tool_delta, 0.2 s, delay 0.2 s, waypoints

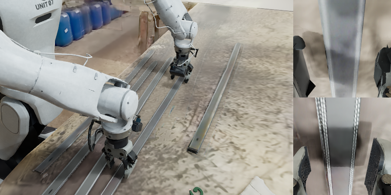R -78 591 510, 0 100 0, 92 0 -40, 57. L 163 589 1069, 0 100 0, -92 0 40, 62. Camera 606, 0 55 84, 100 0 0

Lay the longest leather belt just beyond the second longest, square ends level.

R499497470500500500501 L501505471501500500501
